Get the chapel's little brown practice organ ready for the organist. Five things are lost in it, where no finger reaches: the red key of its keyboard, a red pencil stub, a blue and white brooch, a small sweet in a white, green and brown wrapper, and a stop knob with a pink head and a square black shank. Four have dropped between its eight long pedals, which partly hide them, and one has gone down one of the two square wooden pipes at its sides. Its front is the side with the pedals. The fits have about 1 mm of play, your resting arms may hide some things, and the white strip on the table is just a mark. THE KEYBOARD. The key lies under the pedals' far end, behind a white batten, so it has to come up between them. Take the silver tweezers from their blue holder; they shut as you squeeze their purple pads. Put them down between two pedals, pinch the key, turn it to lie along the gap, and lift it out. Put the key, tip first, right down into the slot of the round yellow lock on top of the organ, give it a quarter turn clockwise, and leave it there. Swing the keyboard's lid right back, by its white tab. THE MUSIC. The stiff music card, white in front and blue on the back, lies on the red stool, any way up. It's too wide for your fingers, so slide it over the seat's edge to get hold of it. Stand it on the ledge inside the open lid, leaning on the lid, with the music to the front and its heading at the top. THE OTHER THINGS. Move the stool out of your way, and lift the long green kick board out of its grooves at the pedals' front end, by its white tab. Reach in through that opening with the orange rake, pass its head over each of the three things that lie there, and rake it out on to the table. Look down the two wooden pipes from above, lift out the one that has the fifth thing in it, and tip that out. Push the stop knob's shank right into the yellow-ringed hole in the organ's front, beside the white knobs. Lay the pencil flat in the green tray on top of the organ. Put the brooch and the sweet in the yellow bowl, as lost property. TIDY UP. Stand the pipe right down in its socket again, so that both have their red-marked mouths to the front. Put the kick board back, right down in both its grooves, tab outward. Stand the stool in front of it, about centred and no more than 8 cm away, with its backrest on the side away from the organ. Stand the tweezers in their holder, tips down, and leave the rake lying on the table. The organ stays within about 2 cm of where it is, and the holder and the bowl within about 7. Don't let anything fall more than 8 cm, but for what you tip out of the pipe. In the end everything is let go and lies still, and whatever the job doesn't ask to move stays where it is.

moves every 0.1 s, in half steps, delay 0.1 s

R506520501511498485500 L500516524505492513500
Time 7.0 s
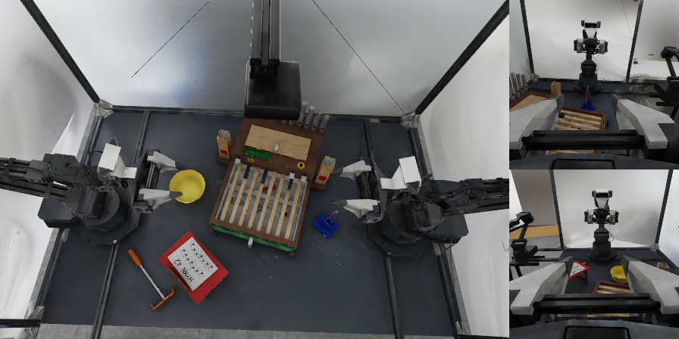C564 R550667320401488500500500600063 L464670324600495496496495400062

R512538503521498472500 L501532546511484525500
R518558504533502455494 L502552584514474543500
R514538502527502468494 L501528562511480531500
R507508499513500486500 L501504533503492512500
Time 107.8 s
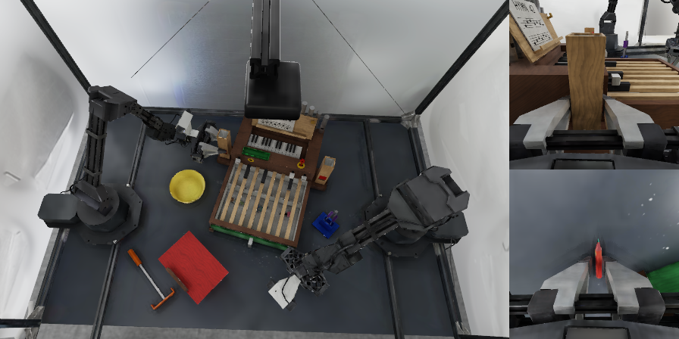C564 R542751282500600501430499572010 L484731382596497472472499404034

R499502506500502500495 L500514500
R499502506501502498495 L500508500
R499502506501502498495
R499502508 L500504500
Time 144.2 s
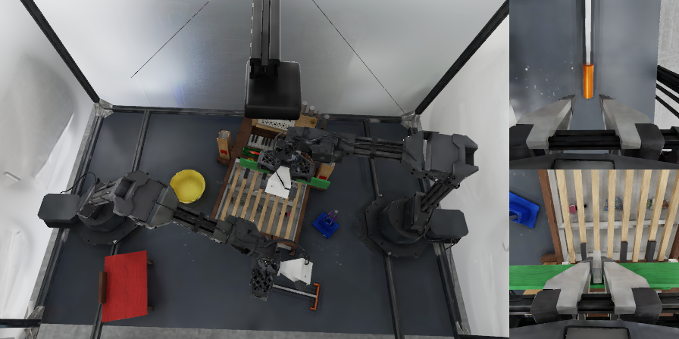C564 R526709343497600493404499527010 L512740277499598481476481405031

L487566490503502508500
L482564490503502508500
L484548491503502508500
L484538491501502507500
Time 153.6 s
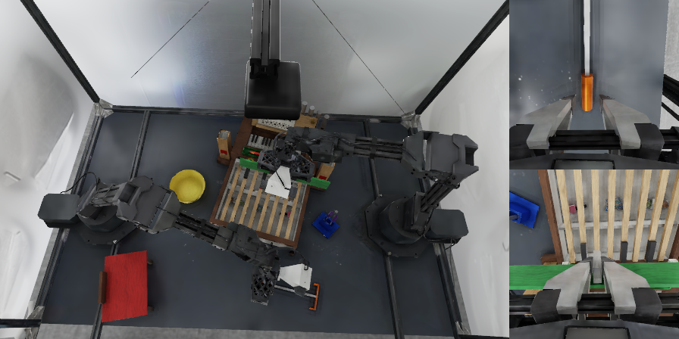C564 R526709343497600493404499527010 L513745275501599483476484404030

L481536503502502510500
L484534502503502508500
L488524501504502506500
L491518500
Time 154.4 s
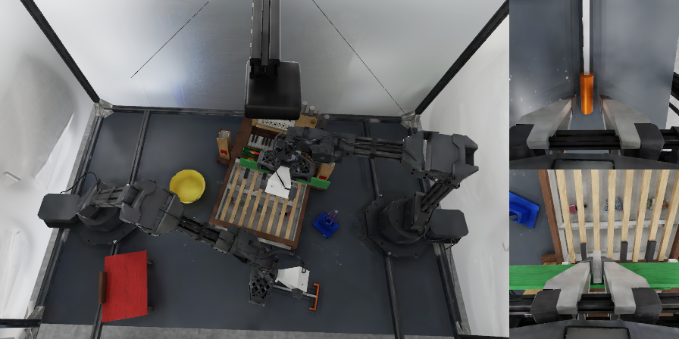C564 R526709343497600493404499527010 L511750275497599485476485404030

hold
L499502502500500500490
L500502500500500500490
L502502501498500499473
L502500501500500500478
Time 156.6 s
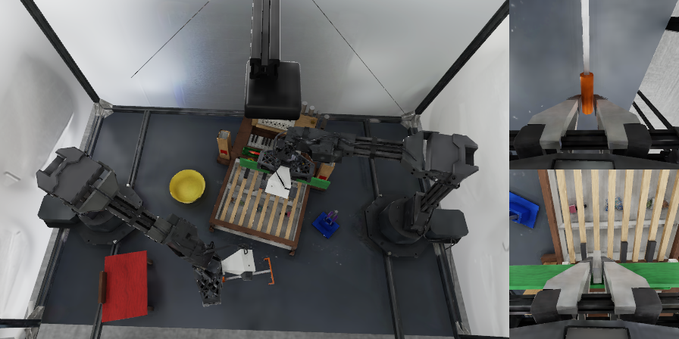C564 R526709343497600493404499527010 L475735274500599484517485403015

L464500458498426499490
L489508471498424499490
L506512481498426499490
L510516482500426500490
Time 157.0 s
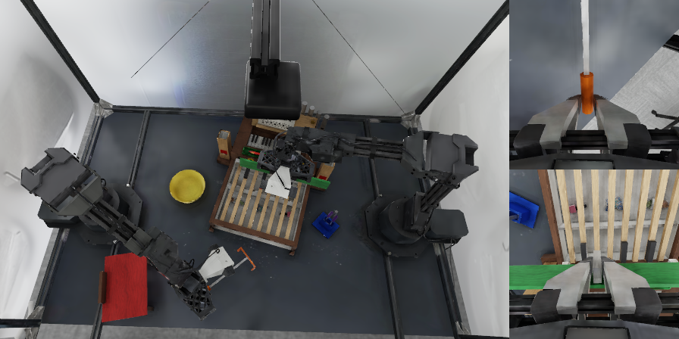C564 R526709343497600493404499527010 L467735264508599485564484425015

L512524483499426502490
L510528482501426503490
L518542499499444502490
L522558514497464501490
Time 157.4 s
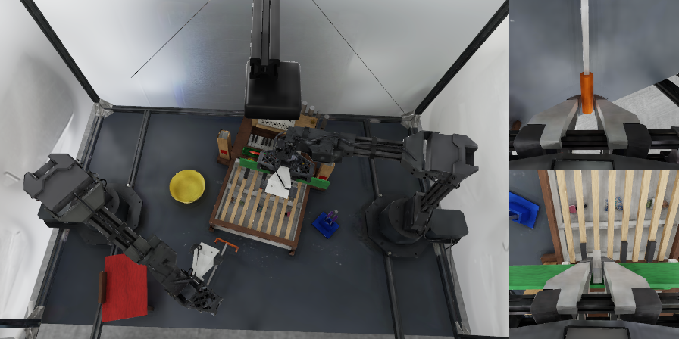C564 R526709343497600493404499527010 L469739262512599490592485463015

L519546526482484505490
L514530537471492511490
L510514533479494508490
L506506520489492504490
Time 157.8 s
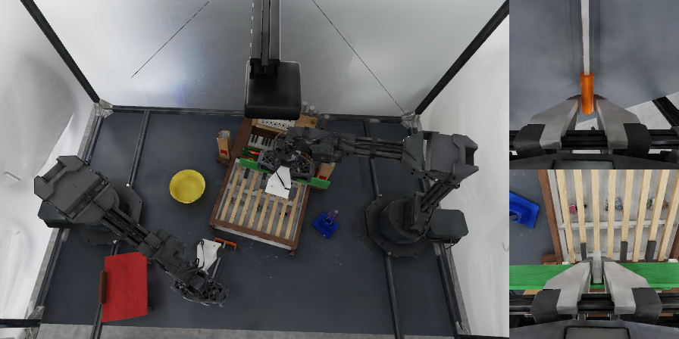C564 R526709343497600493404499527010 L472745265511597480595484473016

L496504505
L495502502
L495502502
L495502502
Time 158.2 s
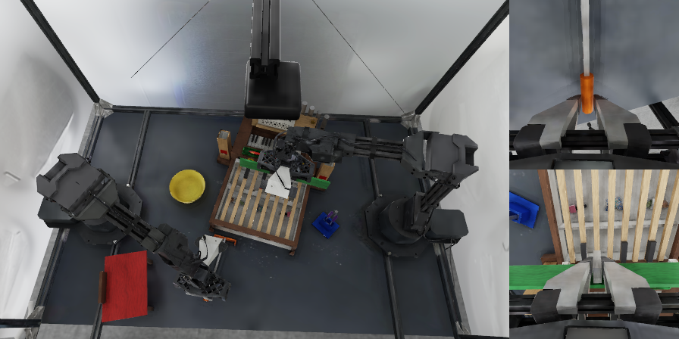C564 R526709343497600493404499527010 L472746266510597478596484476016

L498500504
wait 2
L502502510510502498490
L506504516519502495490
L507504523516504494490
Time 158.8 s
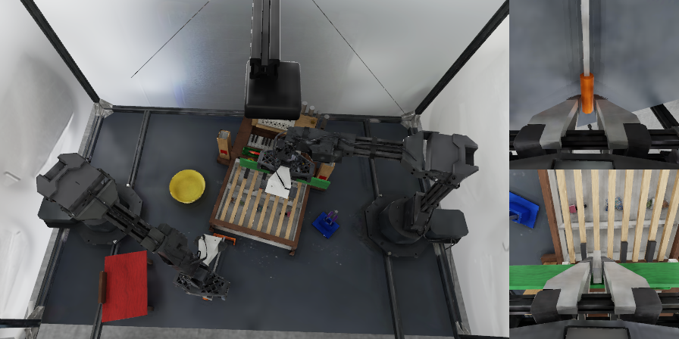C564 R526709343497600493404499527010 L472746267510598481596485476015

L510500517509506495490
L512498518
L510498517
L509496519
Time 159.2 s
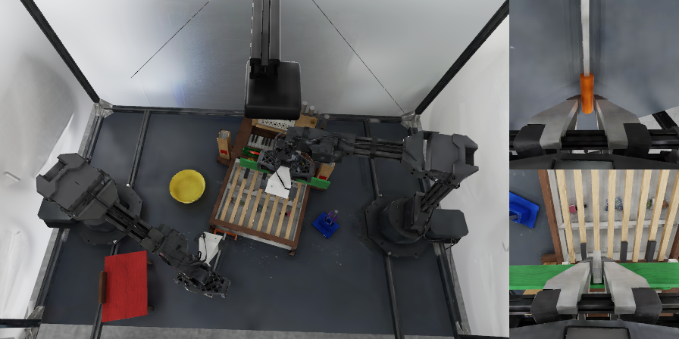C564 R526709343497600493404499527010 L472747270511598486595485473015

L509496519
L509496519
L509496519
L508496517
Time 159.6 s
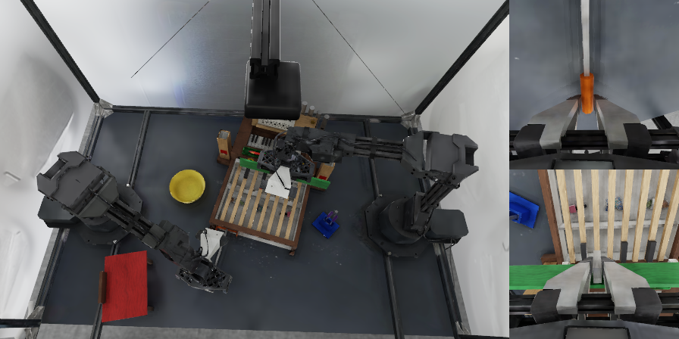C564 R526709343497600493404499527010 L473747273511598486595485473015

L509496510
L507496505
L505496502
L505496502
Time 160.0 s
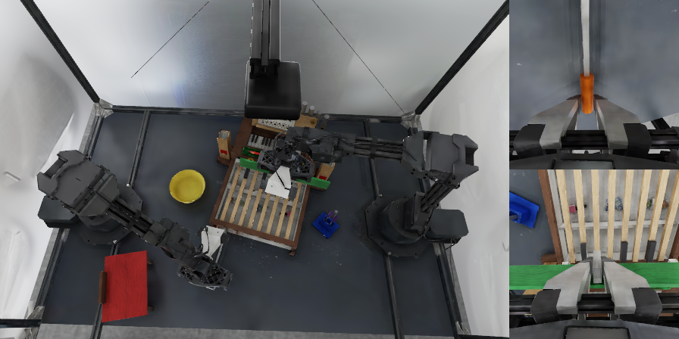C564 R526709343497600493404499527010 L474747275511598486595485473015

L505496502
L505496502
L505496502
L504498502
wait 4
L506500522503498499490
L509500543508500497490
L513502565511500496490
L513506575512500497490
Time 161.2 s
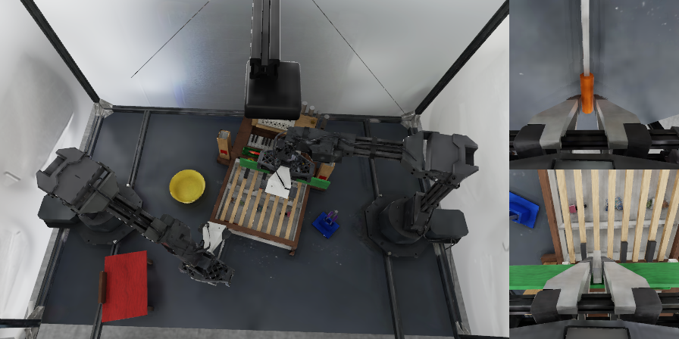C564 R526709343497600493404499527010 L475746279513598488595484472015

L514506578509498500490
L514504578506498501490
L514504578506500501490
L514502578
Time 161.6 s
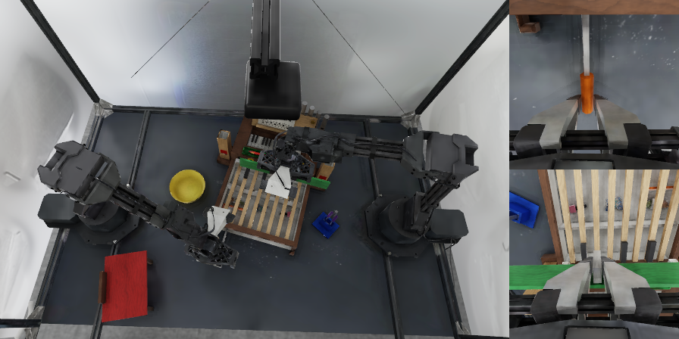C564 R526709343497600493404499527010 L479746292515599493595484472016

L512504568504500500490
L511504564
L503504538
L499502517
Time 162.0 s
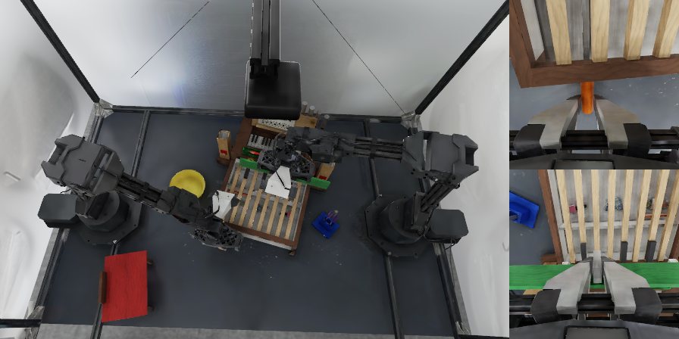C564 R526709343497600493404499527010 L482746304515599495594484471015

L495504502
L495504498
L495502498494500504490
L495502498484500506490
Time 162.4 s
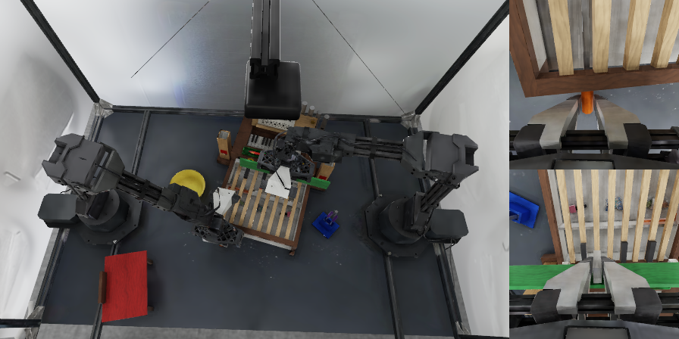C564 R526709343497600493404499527010 L482746305515599495594484471015

L494500499479498508490
L497500501479496508490
L498500499486496507490
L500500496492496503490
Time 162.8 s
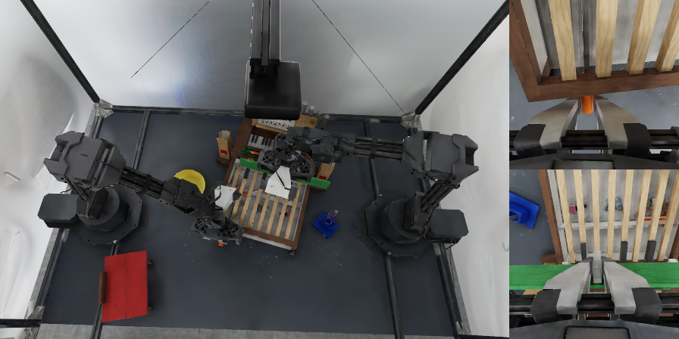C564 R526709343497600493404499527010 L481746305512598485595484473015

L495502472
L488502449
L481502424497500503490
L473504412
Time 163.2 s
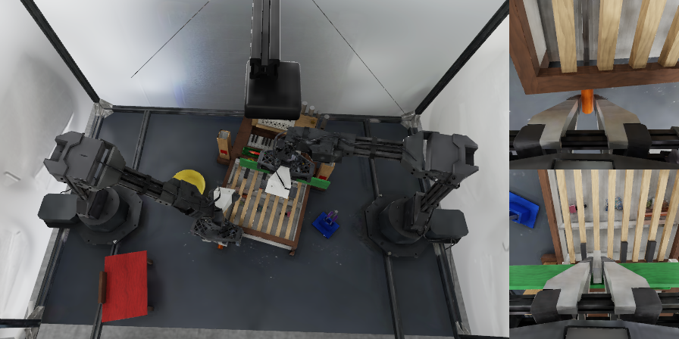C564 R526709343497600493404499527010 L481746302512598483595484475015

L474504410497502503490
L474502410495500502490
L476502411
L480504411
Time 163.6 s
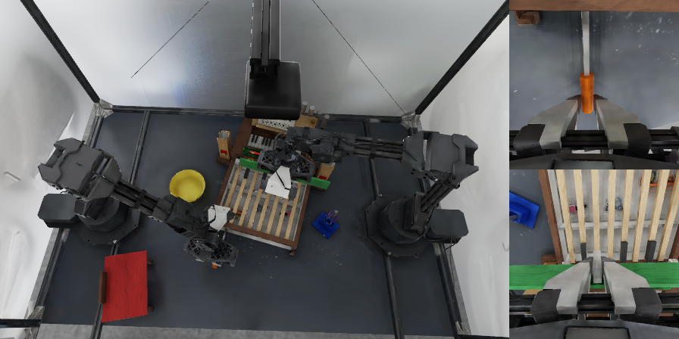C564 R526709343497600493404499527010 L477746287511598481595484475016

L489504436
L492506440495502502490
L490506439492500503490
L486506428491500505490
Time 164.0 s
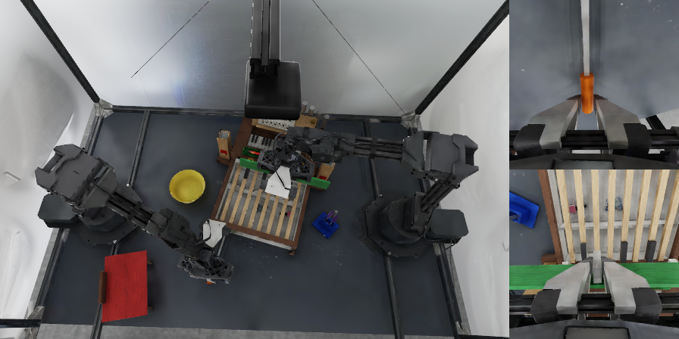C564 R526709343497600493404499527010 L474745276511597479595484475016

L480506421491500505490
L485508445494500504490
L487508455
L488508458
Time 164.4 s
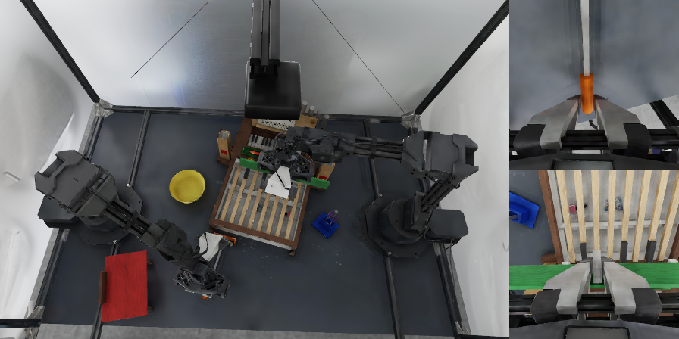C564 R526709343497600493404499527010 L472745267510596475595484475016

L487508455498498504490
L486508461
L489510469
L492508474
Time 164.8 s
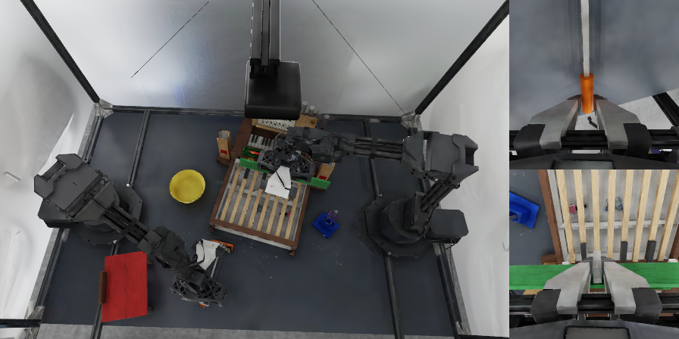C564 R526709343497600493404499527010 L470745261509596474596484476015

L492508473
L491510472499500502490
L492508473
L492508473
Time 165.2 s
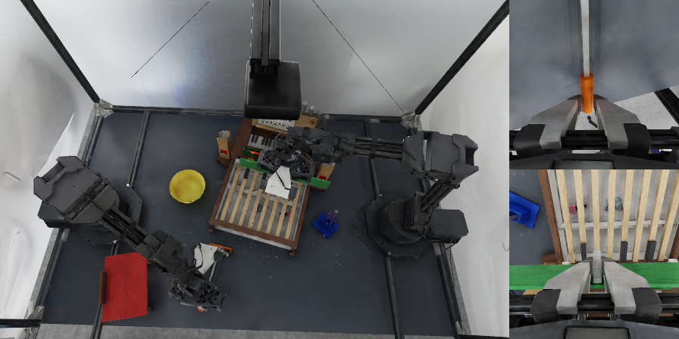C564 R526709343497600493404499527010 L469745259509596474596484476015

L493508477
L495508482
L495510487
L499508488
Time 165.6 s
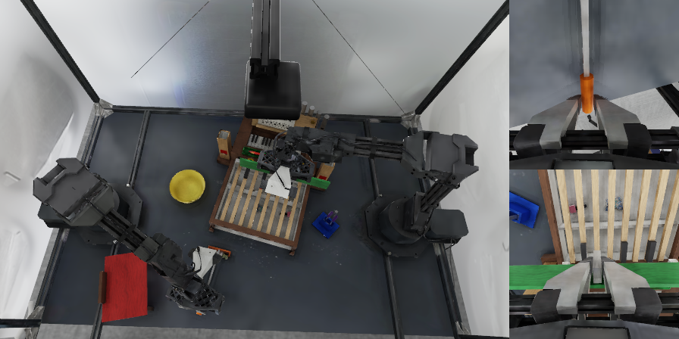C564 R526709343497600493404499527010 L468745257509596473596484476015

L498510490
L498508490
L497506492
L498504495
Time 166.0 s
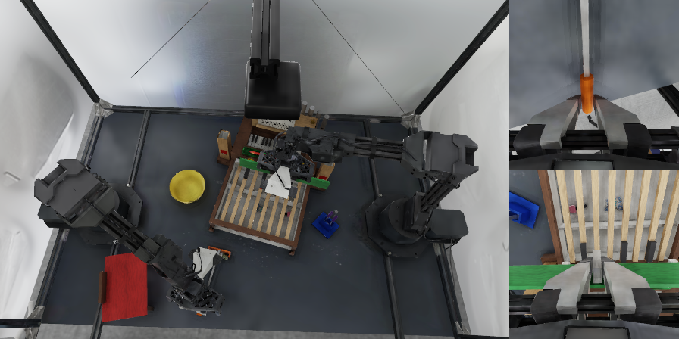C564 R526709343497600493404499527010 L468745256509596474596484476015

L498502495
hold
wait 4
L501502503514500502490
L502504505530500502490
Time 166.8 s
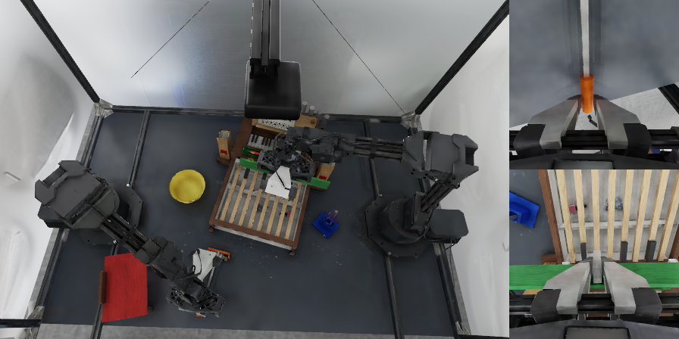C564 R526709343497600493404499527010 L468746255509596475596485477015

L527504514530508500490
L556500522522514499490
L577498534509514500490
L587496540500512500490
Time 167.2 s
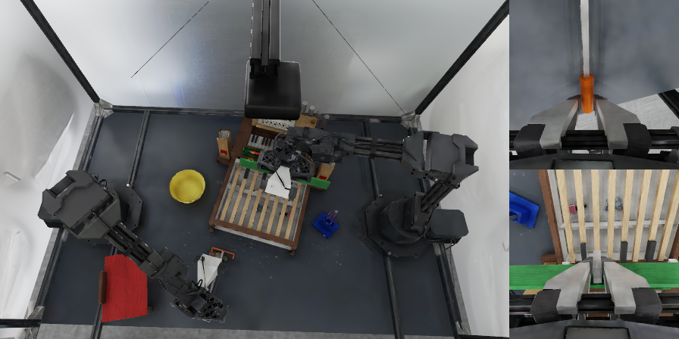C564 R526709343497600493404499527010 L472747256507599488595490470015

L581494540493510501490
L566494533490508502490
L541492522493504501490
L520492513
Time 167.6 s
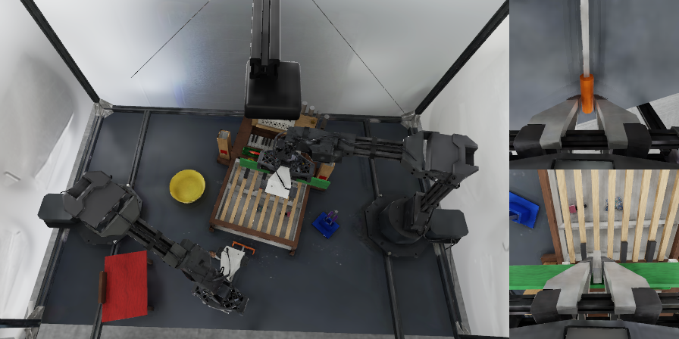C564 R526709343497600493404499527010 L484747261504599484593490465015

L515492520
L518494530
L522494540
L525494548
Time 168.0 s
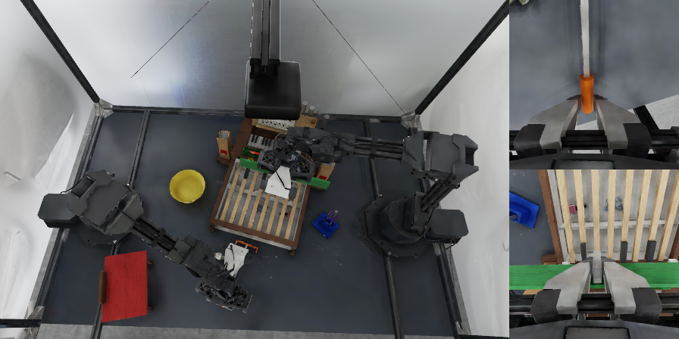C564 R526709343497600493404499527010 L486747262504598483593490464015

L523494547
L520494544
L512494532
L507494523
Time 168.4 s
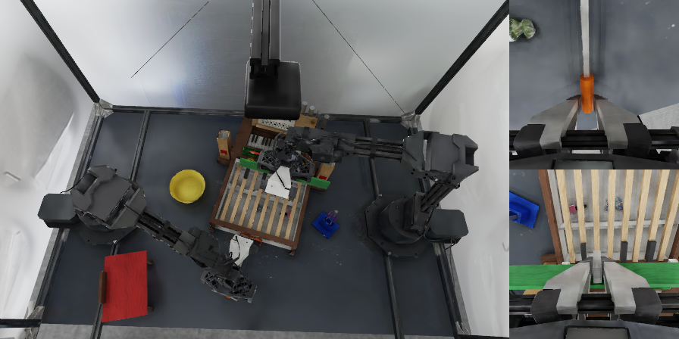C564 R526709343497600493404499527010 L489747268504598483593490465015

L504494515
L503494512
L503494512
L503494512
